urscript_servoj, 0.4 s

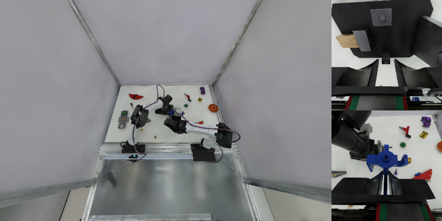R joints 66 82 53 -29 58 53, 241 -73 155, 89 -8 -45, -8 -100 0, 16. L joints -39 126 97 -49 -8 -27, 344 32 32, 25 -3 -97, -19 -98 -2, 47. Camera -146 2 970, 49 1 -87, -1 -100 -2
servoj([1.1589, 1.4270, 0.9284, -0.5086, 1.0144, 0.9222]) # right
rq_move(208) # right
servoj([-0.6848, 2.1983, 1.6997, -0.8604, -0.1376, -0.4776]) # left
rq_move(116) # left

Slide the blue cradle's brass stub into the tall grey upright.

rq_move(255) # right
servoj([-0.6792, 2.1749, 1.7063, -0.8095, -0.1674, -0.4841]) # left
rq_move(114) # left
